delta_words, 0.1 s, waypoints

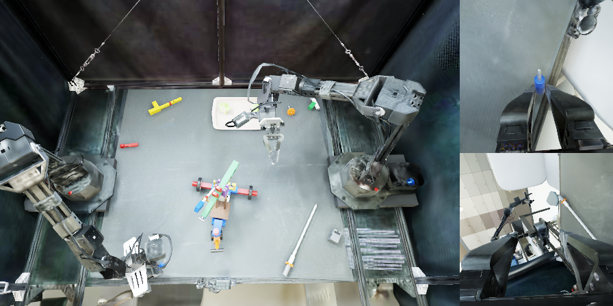R 136 740 316, 0 35 -94, 13 93 35, 55. L -200 931 42, 47 88 -1, 38 -21 -90, 12. Camera 974, 1 91 42, 100 -2 0

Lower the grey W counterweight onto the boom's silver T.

R right 10 near 1 tipaway 1 cw 1 tipright 1 open 1 L right 5 up 4 near 2 tipnear 2 ccw 1 tipleft 1 close 12
